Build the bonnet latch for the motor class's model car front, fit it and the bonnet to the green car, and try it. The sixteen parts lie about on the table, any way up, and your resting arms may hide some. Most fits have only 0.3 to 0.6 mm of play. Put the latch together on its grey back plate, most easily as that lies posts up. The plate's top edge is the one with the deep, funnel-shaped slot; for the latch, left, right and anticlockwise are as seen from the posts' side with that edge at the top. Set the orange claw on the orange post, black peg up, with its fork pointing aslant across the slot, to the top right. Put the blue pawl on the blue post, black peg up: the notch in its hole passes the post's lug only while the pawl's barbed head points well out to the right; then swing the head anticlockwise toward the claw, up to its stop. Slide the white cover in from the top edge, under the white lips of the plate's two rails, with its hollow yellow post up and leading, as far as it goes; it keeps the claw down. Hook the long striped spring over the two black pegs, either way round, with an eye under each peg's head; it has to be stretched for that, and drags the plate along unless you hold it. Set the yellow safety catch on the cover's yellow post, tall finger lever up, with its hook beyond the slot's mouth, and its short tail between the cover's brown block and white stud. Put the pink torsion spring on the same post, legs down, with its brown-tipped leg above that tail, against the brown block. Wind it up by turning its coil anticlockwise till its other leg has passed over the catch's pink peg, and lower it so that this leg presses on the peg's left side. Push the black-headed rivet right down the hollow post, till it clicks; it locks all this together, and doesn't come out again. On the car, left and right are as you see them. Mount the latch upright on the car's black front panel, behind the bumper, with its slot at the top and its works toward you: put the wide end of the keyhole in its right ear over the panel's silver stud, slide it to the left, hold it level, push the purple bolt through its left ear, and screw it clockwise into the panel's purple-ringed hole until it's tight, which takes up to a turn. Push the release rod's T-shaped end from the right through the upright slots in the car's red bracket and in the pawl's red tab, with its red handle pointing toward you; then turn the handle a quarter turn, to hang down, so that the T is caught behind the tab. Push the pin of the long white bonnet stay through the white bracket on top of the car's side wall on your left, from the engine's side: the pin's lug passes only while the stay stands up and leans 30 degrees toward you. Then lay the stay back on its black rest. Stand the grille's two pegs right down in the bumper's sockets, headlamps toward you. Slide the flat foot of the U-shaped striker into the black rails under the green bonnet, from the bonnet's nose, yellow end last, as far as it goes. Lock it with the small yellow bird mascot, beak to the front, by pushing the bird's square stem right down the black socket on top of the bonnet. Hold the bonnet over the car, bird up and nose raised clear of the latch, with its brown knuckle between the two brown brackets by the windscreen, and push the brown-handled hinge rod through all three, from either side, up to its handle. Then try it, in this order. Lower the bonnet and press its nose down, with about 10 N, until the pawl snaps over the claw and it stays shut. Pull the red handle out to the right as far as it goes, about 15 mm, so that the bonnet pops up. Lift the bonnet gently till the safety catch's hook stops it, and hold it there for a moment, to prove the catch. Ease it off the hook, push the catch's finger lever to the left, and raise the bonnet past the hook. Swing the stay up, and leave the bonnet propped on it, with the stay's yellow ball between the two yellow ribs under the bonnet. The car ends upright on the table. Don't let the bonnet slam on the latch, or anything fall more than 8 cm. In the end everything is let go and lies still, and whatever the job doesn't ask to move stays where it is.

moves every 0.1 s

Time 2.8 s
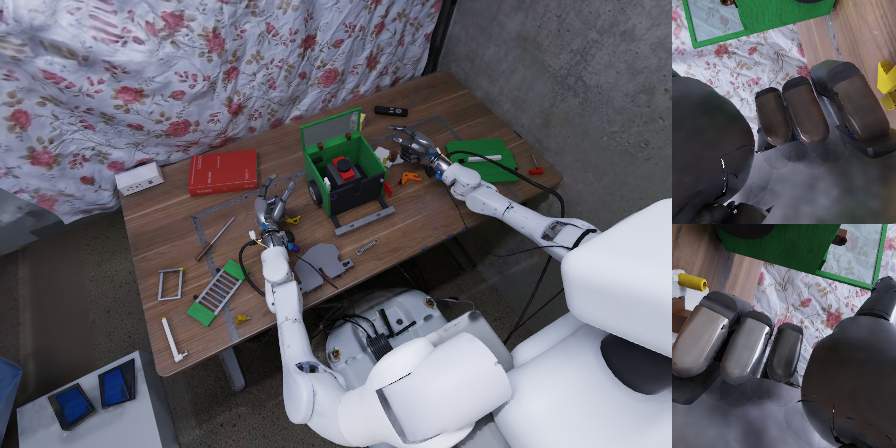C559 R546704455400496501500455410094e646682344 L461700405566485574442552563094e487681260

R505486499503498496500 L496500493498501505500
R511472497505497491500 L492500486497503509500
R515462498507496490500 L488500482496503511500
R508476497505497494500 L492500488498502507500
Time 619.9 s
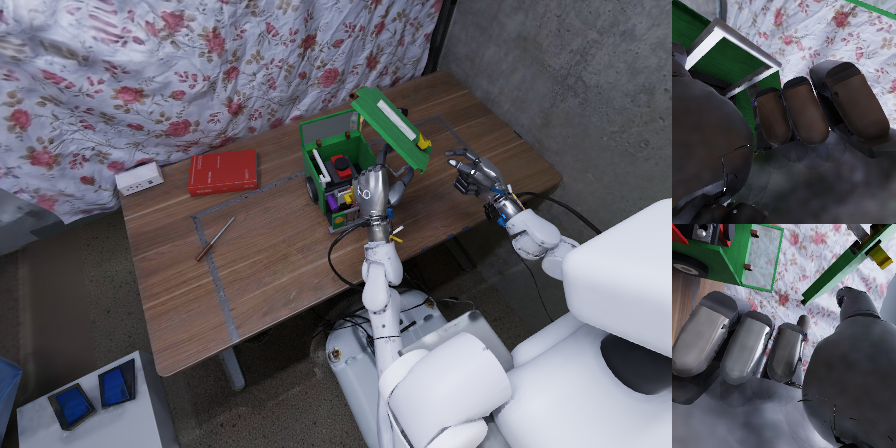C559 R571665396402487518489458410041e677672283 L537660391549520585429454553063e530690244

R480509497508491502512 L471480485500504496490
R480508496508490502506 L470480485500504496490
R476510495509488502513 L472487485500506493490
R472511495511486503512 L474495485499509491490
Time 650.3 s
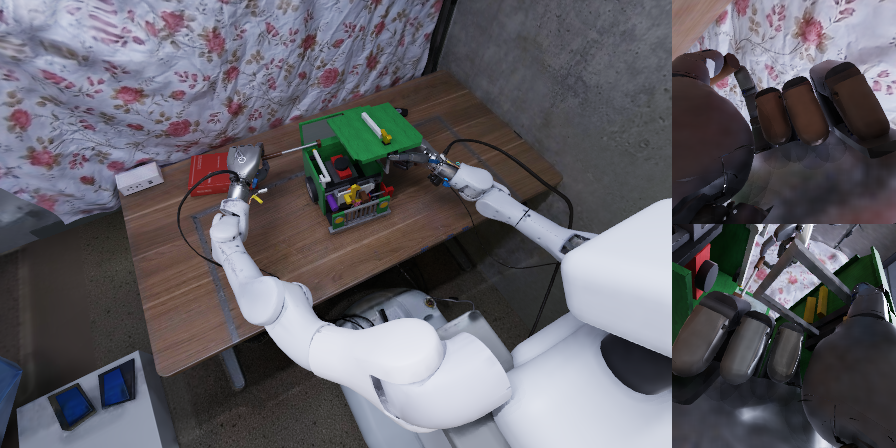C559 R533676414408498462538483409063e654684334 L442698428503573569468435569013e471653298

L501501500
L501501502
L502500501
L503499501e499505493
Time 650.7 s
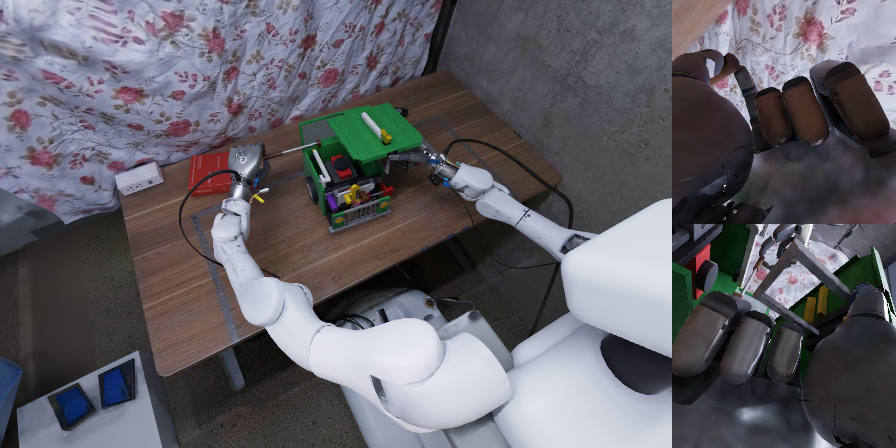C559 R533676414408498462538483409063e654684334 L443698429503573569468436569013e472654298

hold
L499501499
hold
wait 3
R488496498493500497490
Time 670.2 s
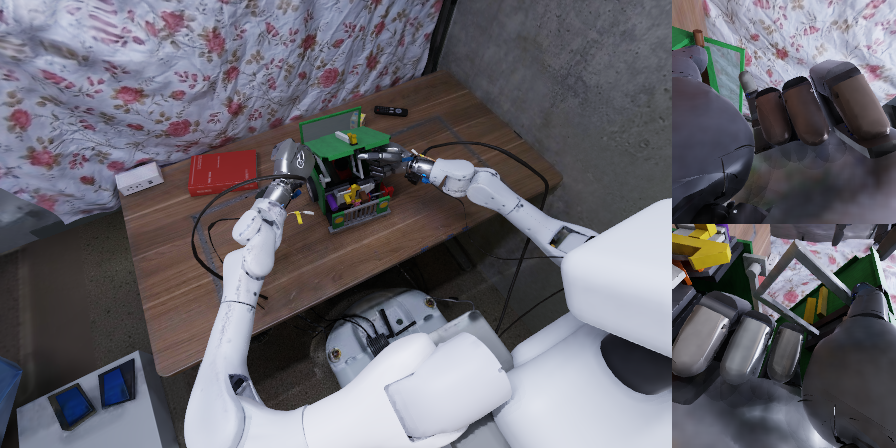C559 R513678411407499463531445423063e647684339 L470669400459555573534435568034e458645249

L518489495501501511500
L522490496501501513500
L527489497502501513500e503506498
L522492498501501510500e504510500
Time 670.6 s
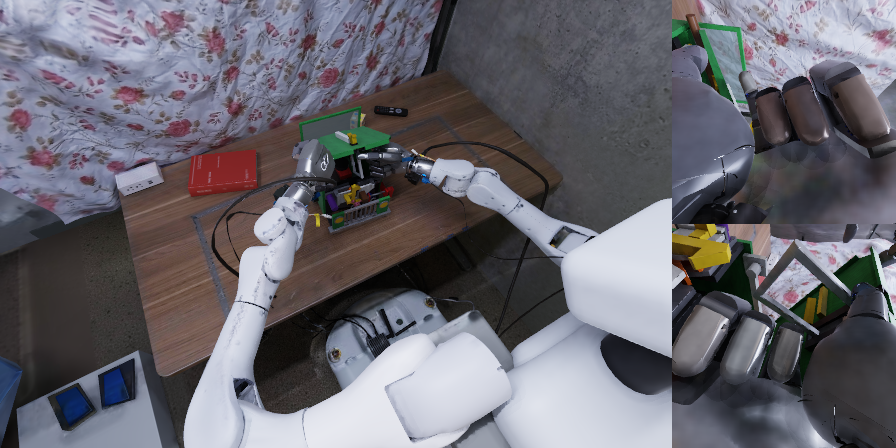C559 R513678411407499463531445423063e647684339 L481667398452547574546442567034e458645248

L517492499501501507500
L511491500502500506500
L509493500501500505500
L507495501501500504500
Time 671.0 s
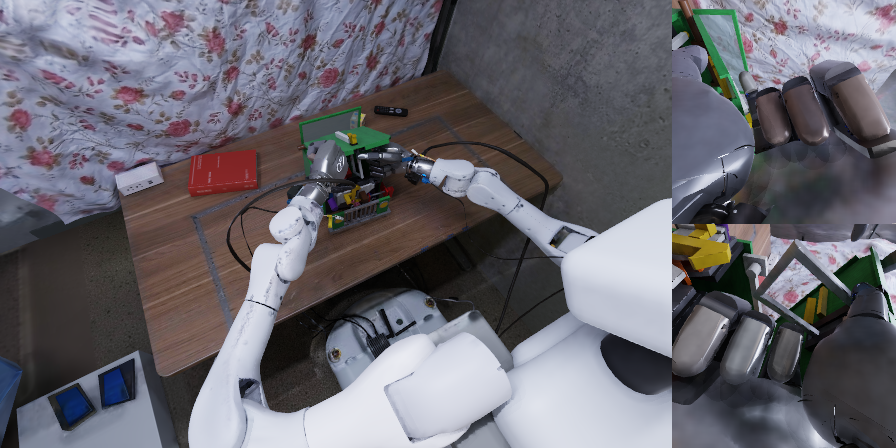C559 R513678411407499463531445423063e647684339 L487665398449543575552446566034e459647248

L505494501501500503500
L504495501501499503500
L503495501501499503500e503507502
L504495501501500502500e503508502
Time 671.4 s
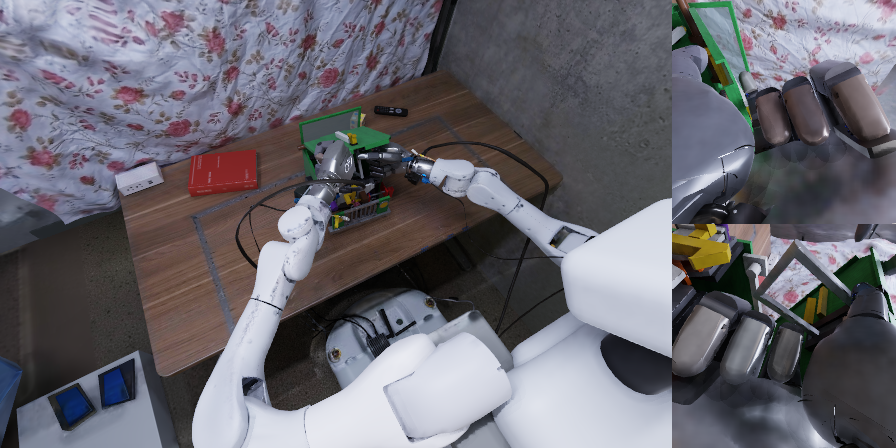C559 R513678411407499463531445423063e647684339 L490665398448540575555448566034e460648249

L502494501501499502500
L498495501
L497495501
L495496501
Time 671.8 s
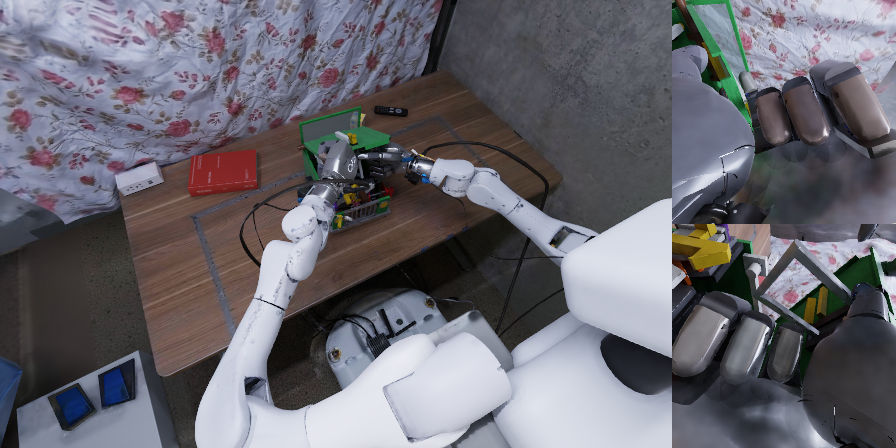C559 R513678411407499463531445423063e647684339 L492664398447540575555449566034e460649250

L495496502
L495496502
L495496501
L495497501
L495497501
L495497501
L495497501
L495497501
L496498501
L496498501
L497499501
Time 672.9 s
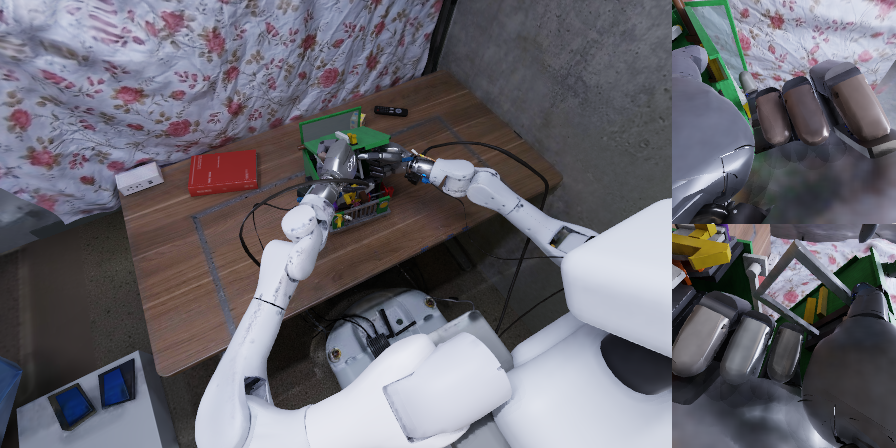C559 R513678411407499463531445423063e647684339 L491664398447539575555448566034e460650250

L498499500
L498498500
L498498500
L499499500
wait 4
L502501505
L504503508501500500500
L506505509
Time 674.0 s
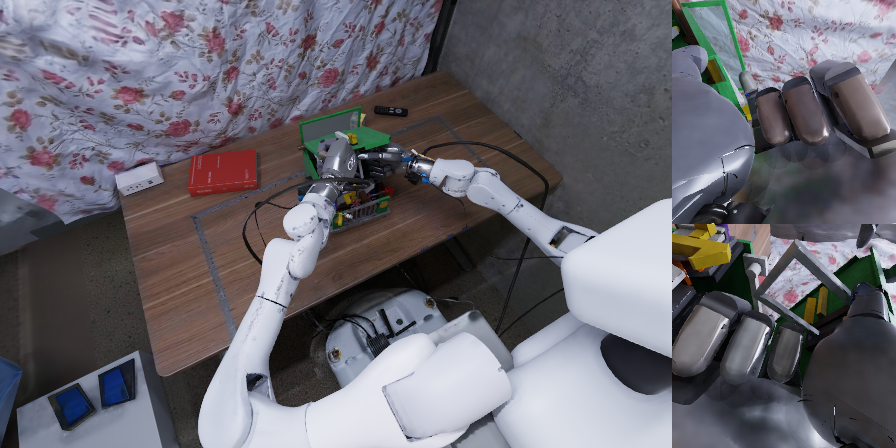C559 R513678411407499463531445423063e647684339 L491664400447538575555448565034e461651251

L505505508
L503502505
L503502504501500501500
L504503506
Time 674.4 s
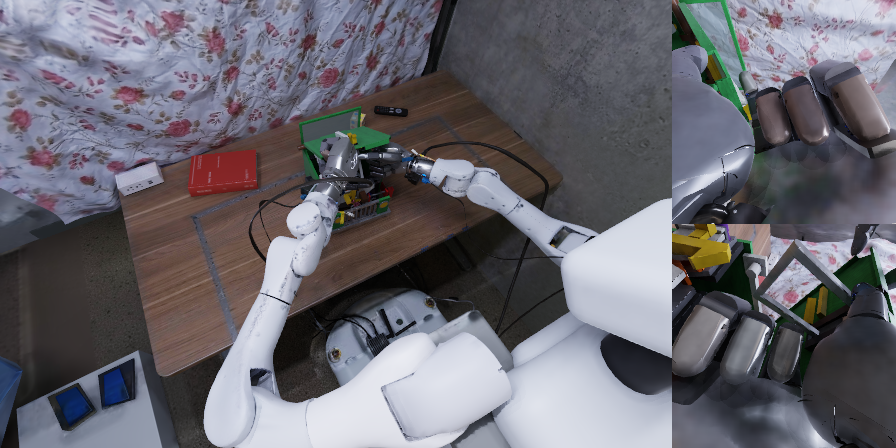C559 R513678411407499463531445423063e647684339 L493666402446537576555448565034e461653253

L505504507
L504502506
L502501503500501499482
L501500502500501499482
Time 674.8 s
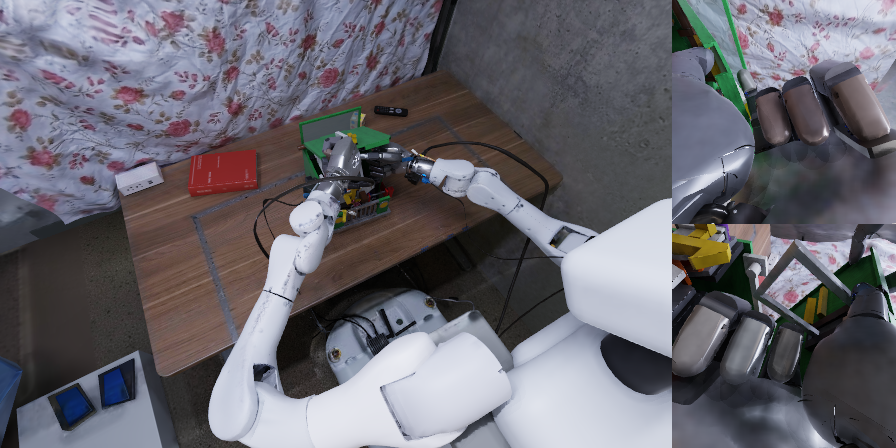C559 R513678411407499463531445423063e647684339 L494666403447537576555447565022e462655255

L500500501500500500494
hold
hold
hold
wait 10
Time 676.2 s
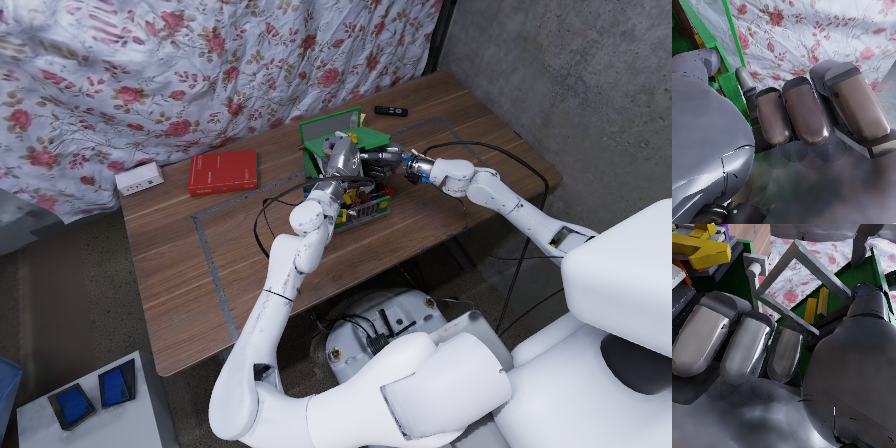C559 R513678411407499463531445423063e647684339 L494666403447537576555447565017e462655255

R500500500500500500505
hold
hold
hold
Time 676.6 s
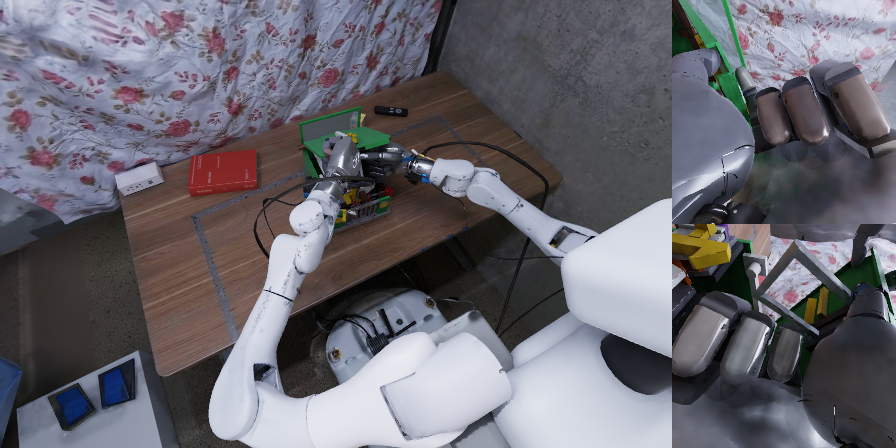C559 R513678411407499463531445423063e647684339 L494666403447537576555447565017e462655255

hold
R500500500500500500523
R500500500500500500523
R500500500500500500512
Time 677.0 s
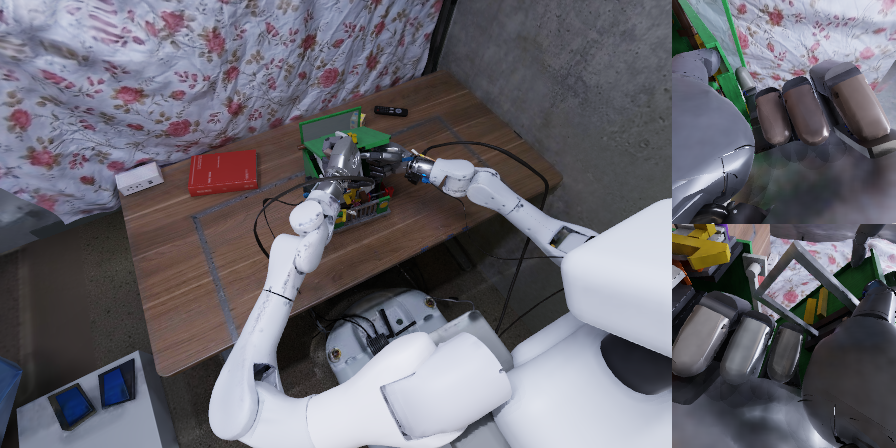C559 R513678411407499463531445423081e647684339 L494666403447537576555447565017e462655255

hold
hold
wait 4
R514500505
R527501510
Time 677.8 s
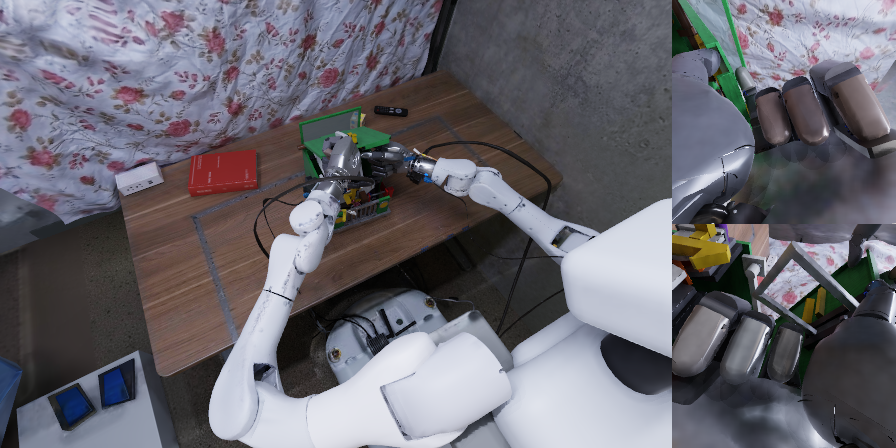C559 R514677411407498462532445423082e648684339 L494666403447537576555447565017e462655255

R535502516
R535503516
R533508513505500498490
R532514510510499496490
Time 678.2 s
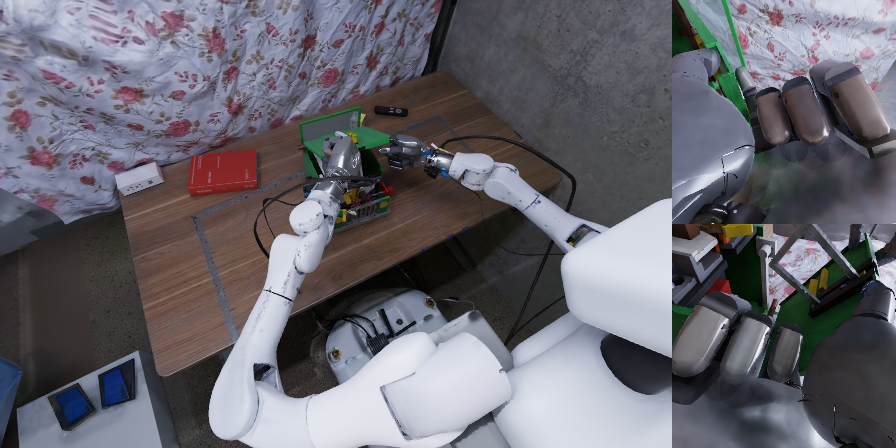C559 R528678416408501462532449420076e657681338 L494666403447537576555447565017e462655255

R528521506514498494482
R524524503516498493486
R522529501516498492481
R521532500516497492486
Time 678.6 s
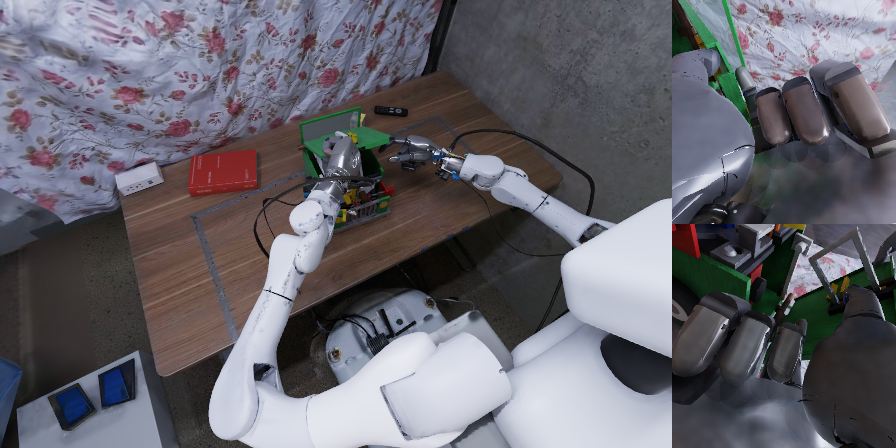C559 R537687418410519461531467411047e663678337 L494666403447537576555447565017e462655255

R520536500515497493484
R519537500514498494489
R514529500510498496500
R513529500509498496500
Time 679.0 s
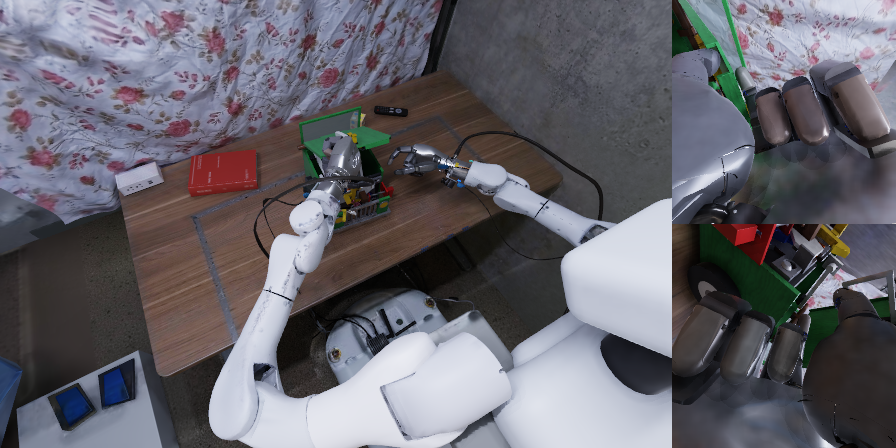C559 R544699417413533463533482407033e664677337 L494666403447537576555447565017e462655255

R514531501511498495500
R514531501510499495500
R508518502505500498500
R505514502504500499500
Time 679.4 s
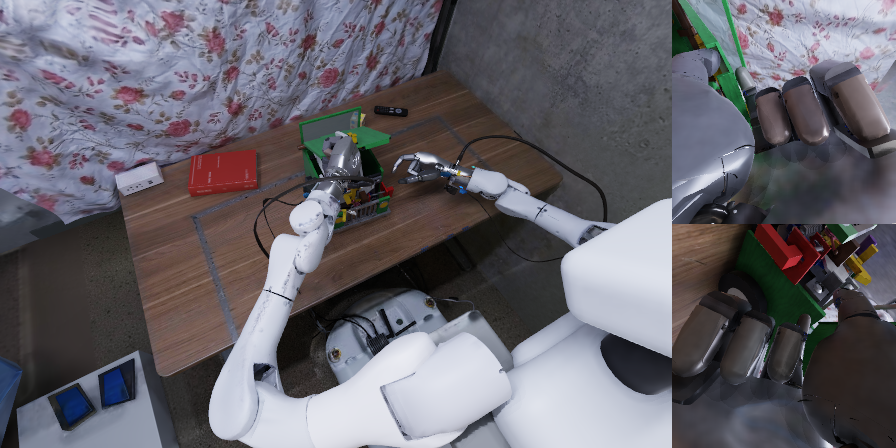C559 R548708417416542465534491406033e663678337 L494666403447537576555447565017e462655255

R506515501506499498500
R507517502505500498500
R505514502504500498500
R504511501503500498500
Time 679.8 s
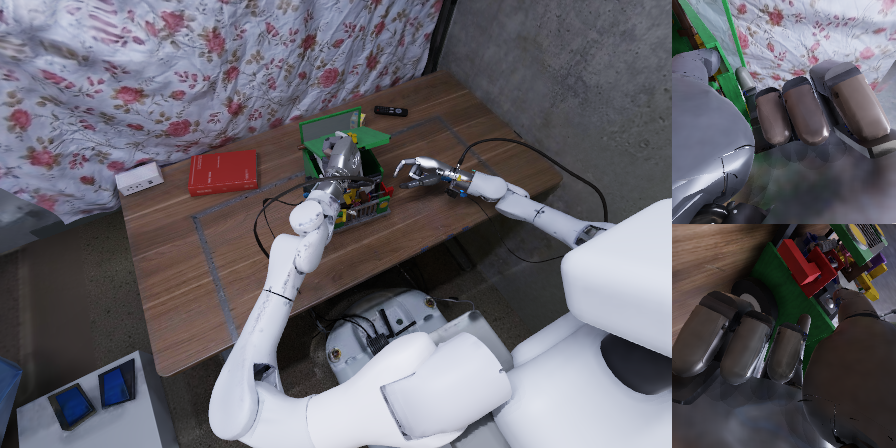C559 R550714417418546468535497406033e662678338 L494666403447537576555447565017e462655255

R503508502503500499500
R503507501
R503507501502500499500
R503507501503500499500
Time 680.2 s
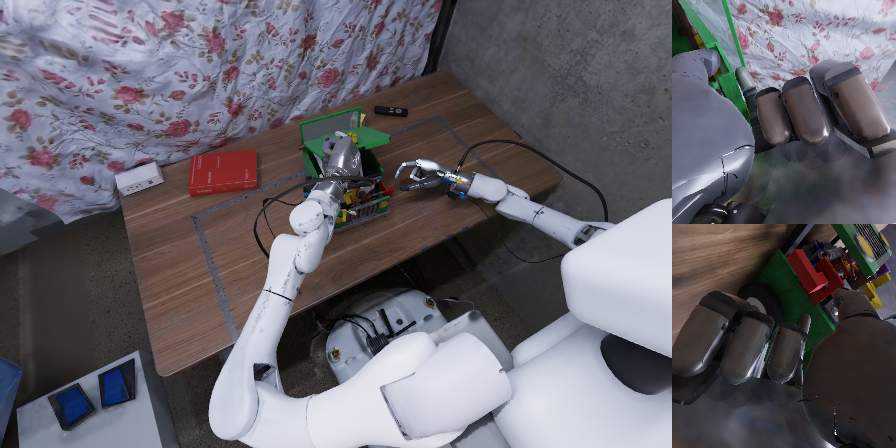C559 R551717417418549469535500406033e661679339 L494666403447537576555447565017e462655255

R503506502
R502504501
R500502501
hold
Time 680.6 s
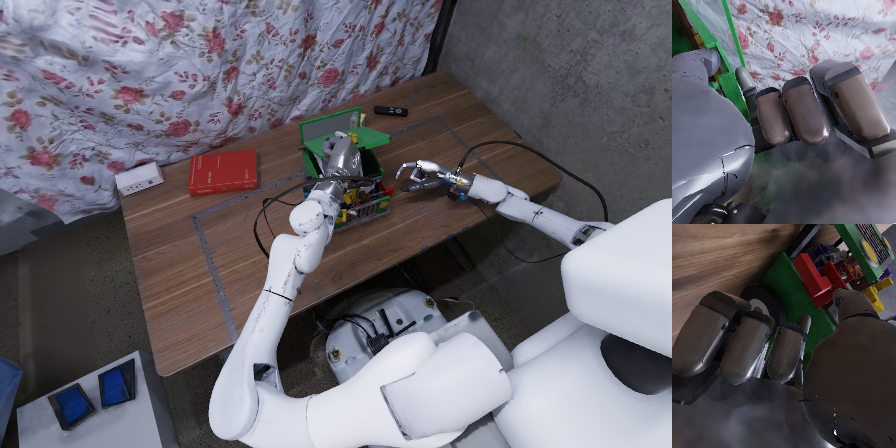C559 R552718417418549469535500406033e660679339 L494666403447537576555447565017e462655255

hold
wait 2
L502509494505500502500
L504518489511500504500
L507528485512500505500
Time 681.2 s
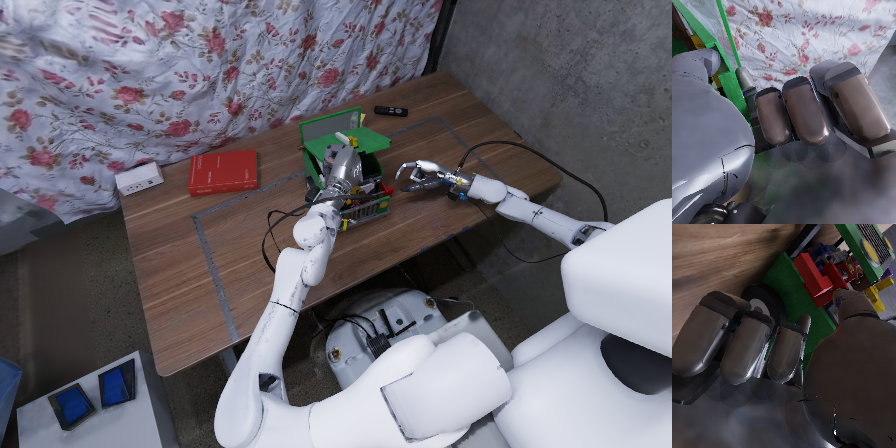C559 R552718417418549470535501406033e660679339 L495670401445526579558443559017e465658251

L507529486511500505500
L505525489509500503500
L504522492507500502500
L503519494506500503500
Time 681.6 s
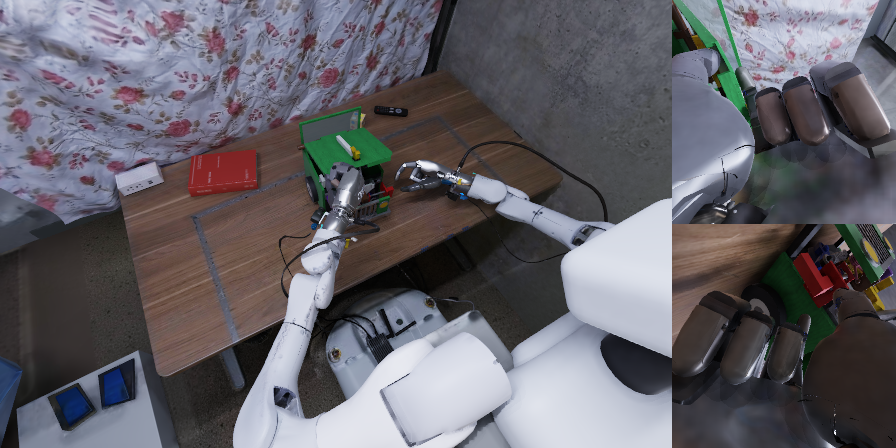C559 R552718417418549470535501406033e660679339 L496677397444512582561438550017e471665246

L503519494506500503500
L502520495507500503500
L502520496507500502500
L502520496507500502500
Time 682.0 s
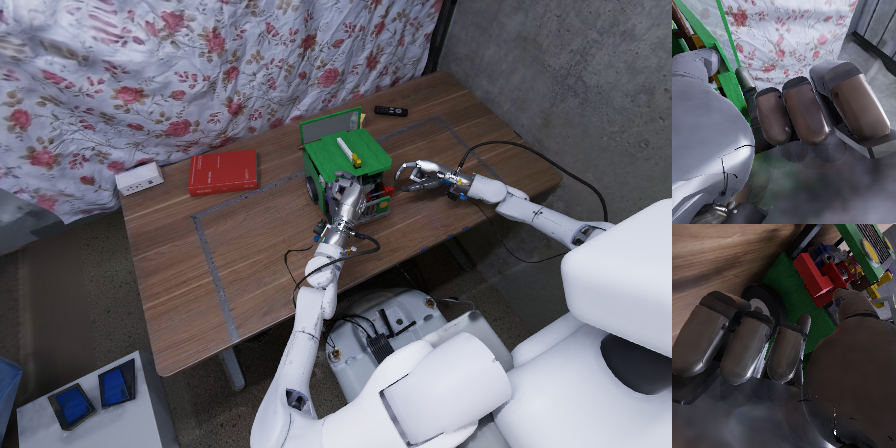C559 R552718417418549470535501406033e660679339 L497683395444500583563436543017e477671245

L502519497506500503500
L501517498505500502500
L500514499504500502500
L501513499504500502500
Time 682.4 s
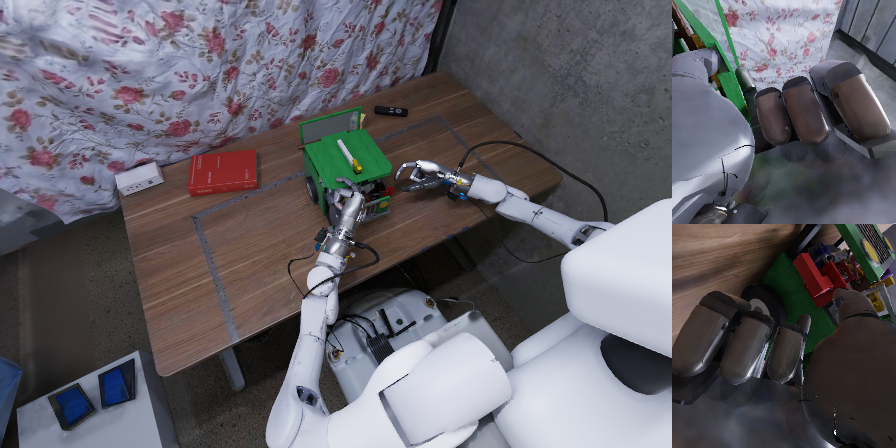C559 R552718417418549470535501406033e660679339 L497688394444491583566434537017e482676247

L501513499503500502500
L501514500503500502500
L500514500503500502500
L500514500503500502500
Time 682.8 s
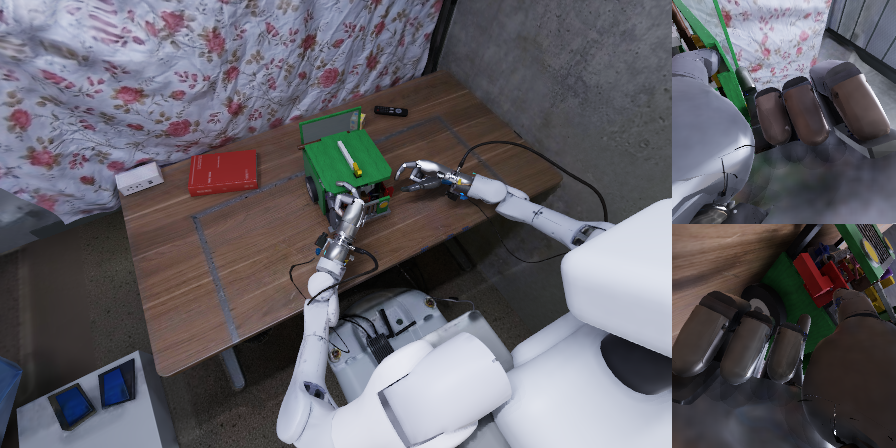C559 R552718417418549470535501406033e660679339 L497692394445484582567434533017e486679251

L501514500503500502500
L501515501503500502500
L500517501503500502500
L500517501502500502500
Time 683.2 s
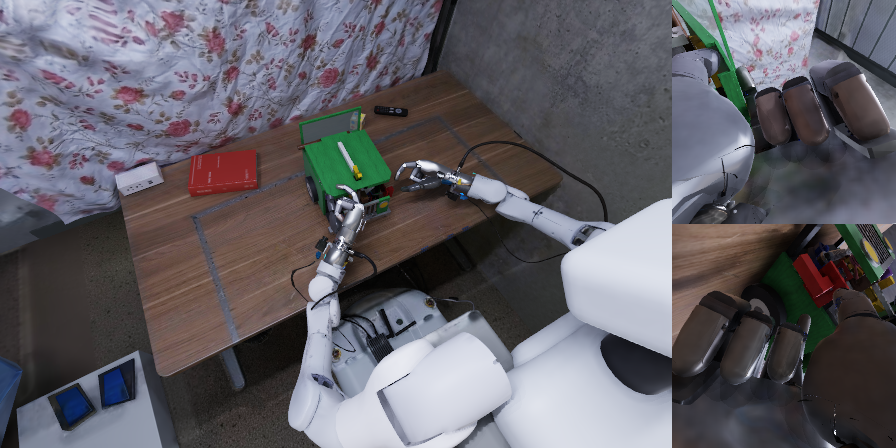C559 R552718417418549470535501406033e660679339 L498695393445477580569433528017e491682255

L501516501502500502500
L500514501
L500513502501500501500
L500514502501500501500
